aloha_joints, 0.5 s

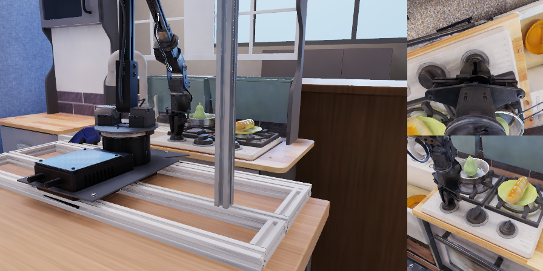R joints 14 6 39 2 43 31, 248 69 27, 2 0 -100, 32 95 1, 8. Camera -412 -408 191, 84 50 -21, 52 -86 0
[0.253, 0.109, 0.686, 0.033, 0.745, 0.549, 0.14]

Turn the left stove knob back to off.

[0.254, 0.094, 0.681, 0.030, 0.763, 0.015, 0.05]
